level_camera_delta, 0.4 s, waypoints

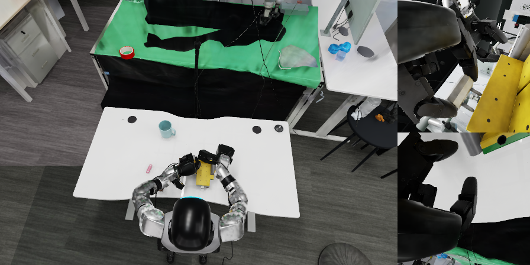R 119 1143 518, -21 98 0, 7 1 100, 41, tips -10 60 132, -10 111 130, -48 45 63. L -25 1125 511, 9 32 94, -100 -1 9, 45, tips 4 -62 133, 4 -113 132, -40 -46 63. Camera 1255, 1 86 51, 100 -2 0

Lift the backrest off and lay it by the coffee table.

R500500500500500500497t500500500 L499493504502499498455i500500500
